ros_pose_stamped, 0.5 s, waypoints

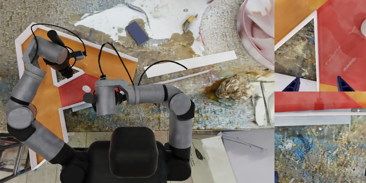R 273 74 161, 13 4 -99, 28 -96 0, 103. L 435 307 135, 0 0 -100, -87 -49 0, 45. Camera 155 -15 1068, 18 -4 -98, -1 -100 4
right_pose: {position: {x: 0.2726, y: 0.0740, z: 0.1612}, orientation: {x: -0.987, y: -0.143, z: -0.069, w: 0.010}}
right_gripper: {position: 0.1027}
left_pose: {position: {x: 0.4354, y: 0.3066, z: 0.1354}, orientation: {x: -0.863, y: 0.505, z: -0.002, w: 0.001}}
left_gripper: {position: 0.0453}

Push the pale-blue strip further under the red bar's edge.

right_pose: {position: {x: 0.2726, y: 0.0739, z: 0.1614}, orientation: {x: -0.987, y: -0.142, z: -0.070, w: 0.010}}
right_gripper: {position: 0.1034}
left_pose: {position: {x: 0.4275, y: 0.3139, z: 0.1604}, orientation: {x: -0.863, y: 0.505, z: 0.001, w: 0.000}}
left_gripper: {position: 0.0602}
